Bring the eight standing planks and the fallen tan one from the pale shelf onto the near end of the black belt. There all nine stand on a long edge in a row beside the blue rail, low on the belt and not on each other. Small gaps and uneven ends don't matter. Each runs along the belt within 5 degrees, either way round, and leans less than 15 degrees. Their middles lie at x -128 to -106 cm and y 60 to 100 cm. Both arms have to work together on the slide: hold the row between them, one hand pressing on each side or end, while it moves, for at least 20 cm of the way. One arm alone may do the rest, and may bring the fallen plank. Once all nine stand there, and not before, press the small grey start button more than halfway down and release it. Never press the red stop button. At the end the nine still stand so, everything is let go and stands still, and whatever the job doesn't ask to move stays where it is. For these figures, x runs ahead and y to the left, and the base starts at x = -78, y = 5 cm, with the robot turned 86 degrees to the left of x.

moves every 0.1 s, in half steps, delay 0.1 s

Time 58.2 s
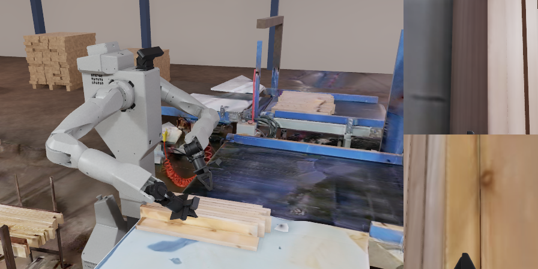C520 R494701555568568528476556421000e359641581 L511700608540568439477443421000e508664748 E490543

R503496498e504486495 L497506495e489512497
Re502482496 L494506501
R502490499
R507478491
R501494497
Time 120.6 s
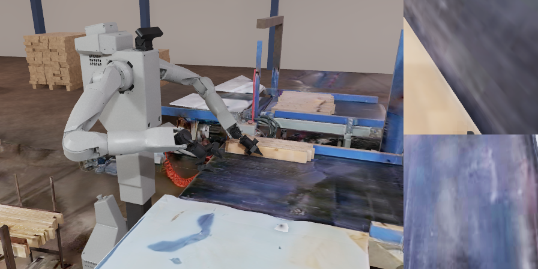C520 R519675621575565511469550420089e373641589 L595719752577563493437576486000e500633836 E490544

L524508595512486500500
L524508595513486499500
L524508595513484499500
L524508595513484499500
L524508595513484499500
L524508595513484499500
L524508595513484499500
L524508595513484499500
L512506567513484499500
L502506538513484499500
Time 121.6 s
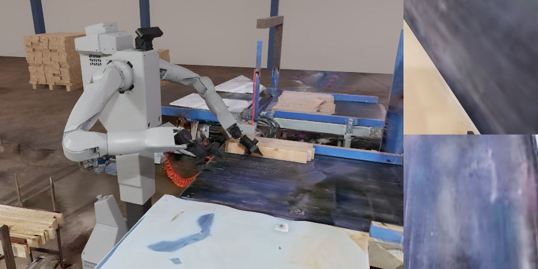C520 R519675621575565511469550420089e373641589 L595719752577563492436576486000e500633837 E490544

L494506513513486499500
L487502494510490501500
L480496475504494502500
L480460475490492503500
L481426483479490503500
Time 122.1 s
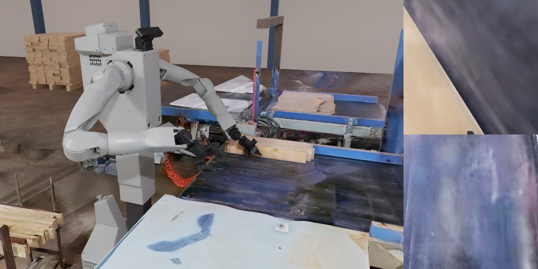C520 R519675621575565511469550419089e373641589 L591718751577564503437576483000e500634836 E490544

L489394497472486503500
L498382515470480504500
L490394538471480506500
L478412553474484506500
L475430580478488506500e460436582
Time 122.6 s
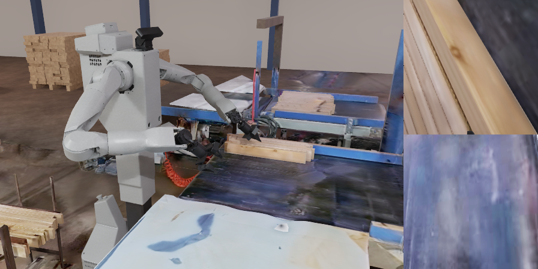C520 R519675621575565511469550419089e373641589 L589692752574567495438565455000e495628846 E490544

L479434598480488505500e453426586
L488436598483488503500
L498432587486488499500
L495446577487490501500
L486464574487492505500
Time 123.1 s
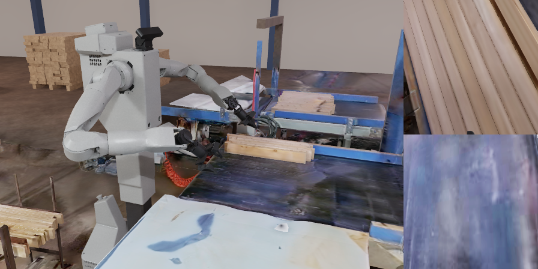C520 R519675621575565511469550419089e373641589 L586680771573568493441556442000e485616862 E490544

L481472574487494505500
L486468578488492503500
L495474554494494501500
L493480551492494502500
L486486555486492504500
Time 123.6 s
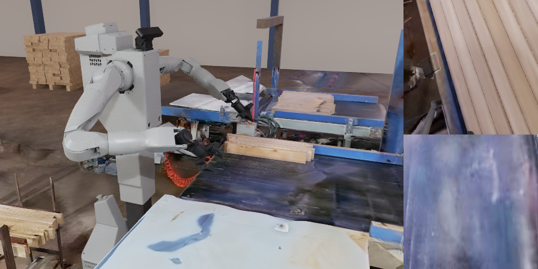C520 R520675621575565512469550419089e373641589 L582675787570570489442547433000e474605872 E490544

L481484574484490505500
L483486589484488505500
L481490586482486506500
L479494582482486506500
L476500582483486507500
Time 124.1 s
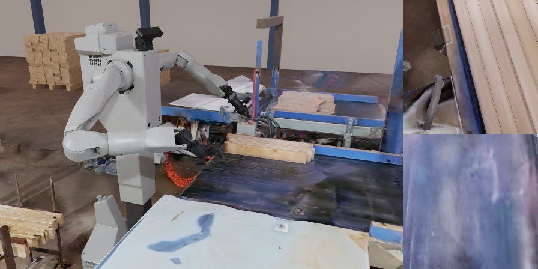C520 R520675621575565511469550419089e373641589 L578673802568571484446534423000e465596878 E490544

L476498582482486508500
L481496581482486506500
L481494581482486506500
L479496578483486507500
L479496571485488506500
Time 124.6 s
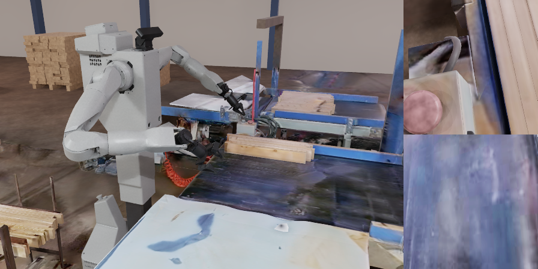C520 R520675621575565511469550419089e373641589 L572674819565573479453517413000e454587883 E490544

L489494548490492503500
L490496538492492502500
L491496531490494503500
L488498530490494503500
L492496533495494503500
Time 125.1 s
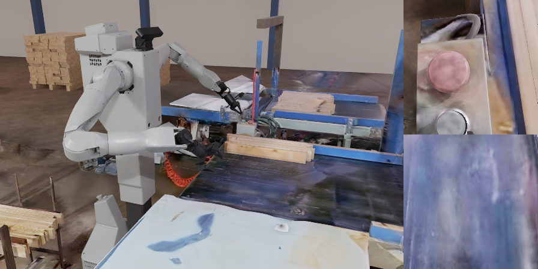C520 R520675621575565512469550419089e373641589 L568675829563573475458505409000e448582884 E490544

L495494526496494500500
L495496519496496500500
L494498517495496503500
L495496519495496503500
L495494519e496480500
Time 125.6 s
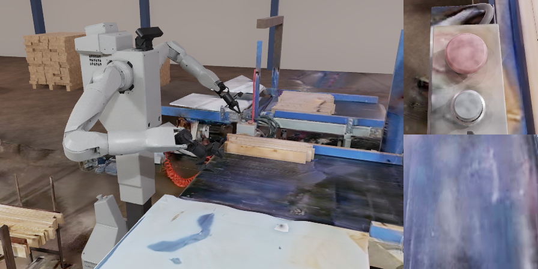C520 R520675621575565512469550419089e373641589 L567675833563573474461501408000e446580885 E490544

L496496516498496501500e497482499
L495500512
L500496504
L502494503
L502494503
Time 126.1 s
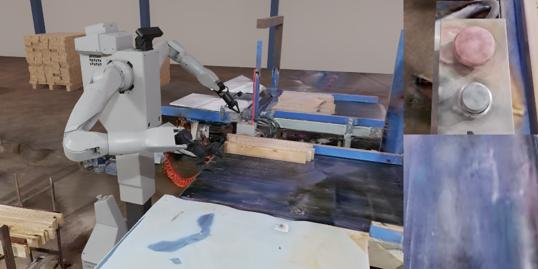C520 R520675621575565512469550419089e373641589 L566676835563574474462500407000e446578885 E490544

L502494503
L501494502
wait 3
L503500498
L508504493
L511506491
L512508488
L512508486
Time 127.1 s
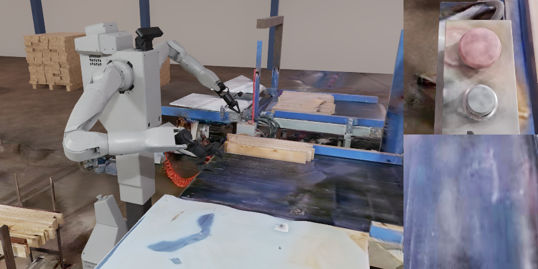C520 R520675621575565512469550419089e373641589 L567676835563574475463500407000e446579885 E490544

L512506488
L512506488
L512506488
L512508488
L512506488
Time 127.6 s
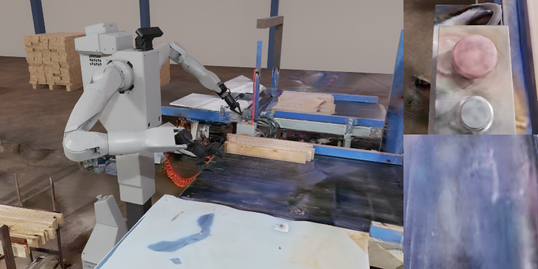C520 R520675621575565512469550419089e373641589 L569678833563574475463500407000e449581884 E490544

L512506488
L511508491
L512510493
L510512494
L510512494
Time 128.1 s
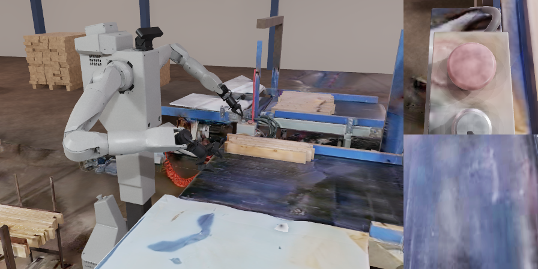C520 R520675621575565512469550419089e373641589 L572681832563574475463500407000e452584884 E490544

L509512492
L508514493
L506514494
L504514495
L502514496
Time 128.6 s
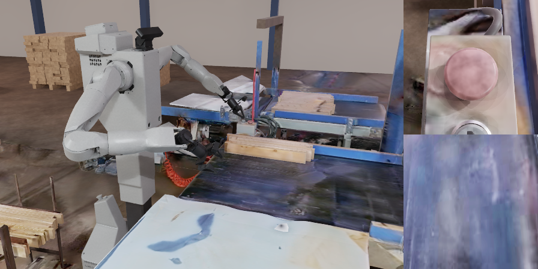C520 R520675621575565512469550419089e373641589 L574683831563574475463500407000e454587883 E490544

L501516497
L499512498
L501512497
L501510497
L501514497
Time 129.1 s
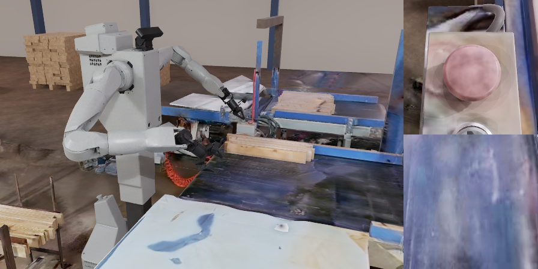C520 R520675621575565512469550419089e373641589 L574686831563573475463500407000e455588883 E490544

L498516497
L498516497
L500500500
L500500500500500500500
hold
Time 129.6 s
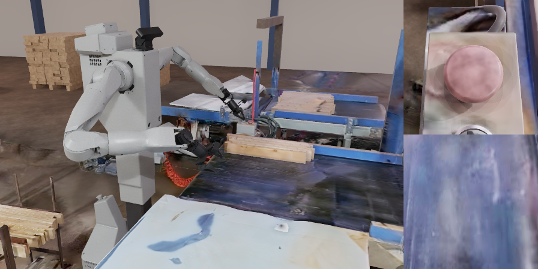C520 R520675621575565512469550419089e374641589 L575686831564573474463499407000e455588883 E490544

hold
L498492501
L498482501
L500462500
L498450501
L500460500
L503476498
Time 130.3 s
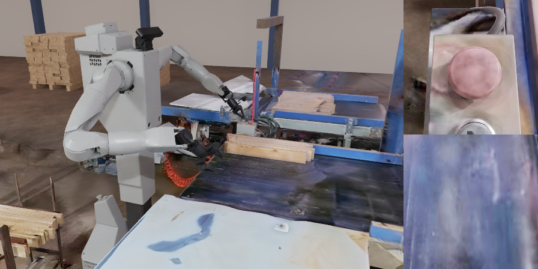C520 R520675621575565512469550419089e374641589 L574682832563573475464500407000e453586883 E490544

L501492497
L499498494
L499496494
L499496494
L500496496
hold
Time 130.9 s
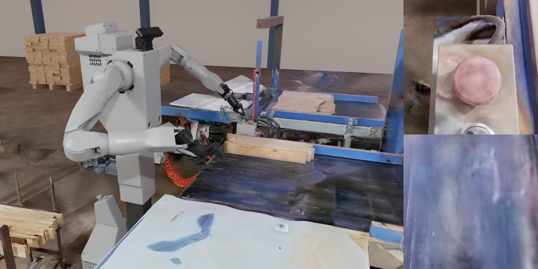C520 R520675621575565512469550419089e374641589 L574680832564573475464500407000e453586883 E490544

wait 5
L501510497501500502500
L501520495504500502500
L501524497
L501524502
L501520509
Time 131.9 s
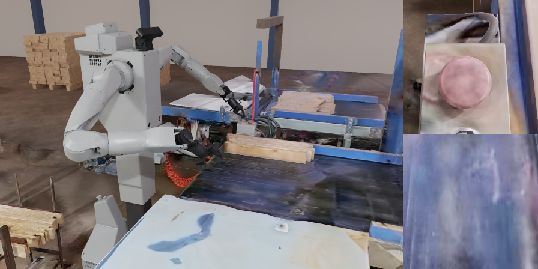C520 R520675621575565512469550419089e374641589 L574683830562574475463500407000e454587883 E490544

L501518509
L500514504
L500514504
L500514507
L500516507
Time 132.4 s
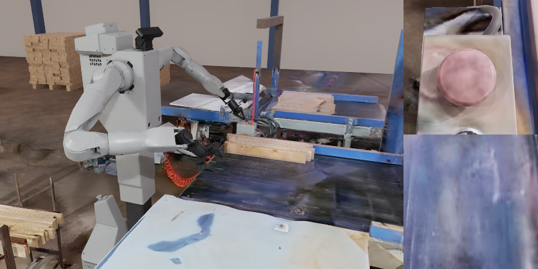C520 R520675621575565512469550419089e374641589 L575686830563574475463500407000e456589882 E490544

L498518508
L498520508
L495518508
L492518507
L492518507
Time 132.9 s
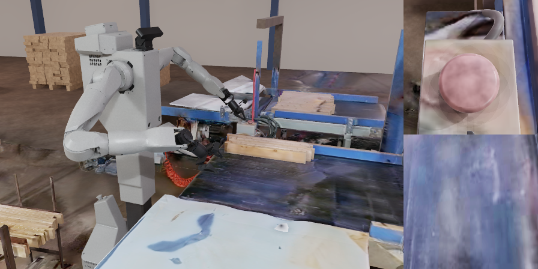C520 R520675621575565512469550419089e374641589 L576686830564572475463500407000e455589882 E490544

L492516507
L492516507
L492518507
L491518508
L492518507
L492494507
L491470508
L488450512
L490438511
L498456513
L501476506
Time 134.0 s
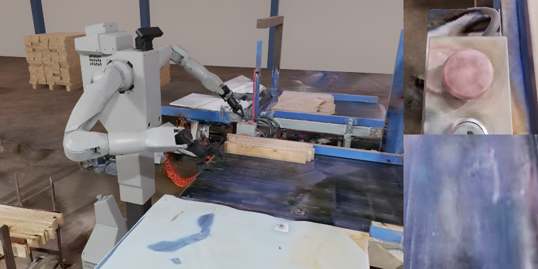C520 R520675621575565512469550419089e374641589 L574679831563574476464501407000e453586883 E490544

L500492504
hold
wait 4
L489476502500500500540
L478452502500500500540
L475438505500500500540
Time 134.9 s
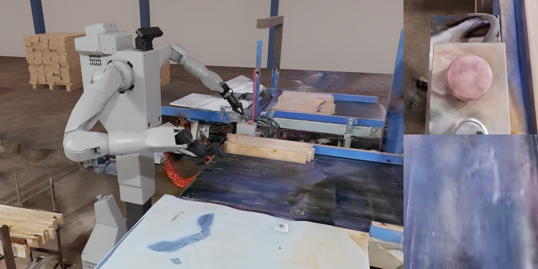C520 R520675621575565512469550419089e374641589 L572677831562575476463500407018e451584884 E490544

L484438509501500497540
L490450506501500497540
L491472501500500500535
L492476502500500500518
L494476501500500500506
